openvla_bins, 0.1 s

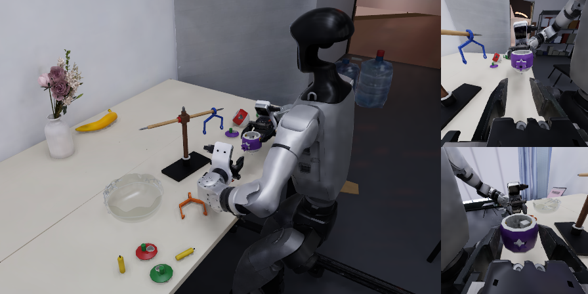R 98 -26 1176, -52 45 -72, -85 -16 51, 60. L 45 26 1110, 42 -45 79, 91 21 -37, 36. Camera 718, 0 -85 -52

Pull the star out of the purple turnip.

129 128 128 129 125 128 134 129 126 129 130 130 129 109
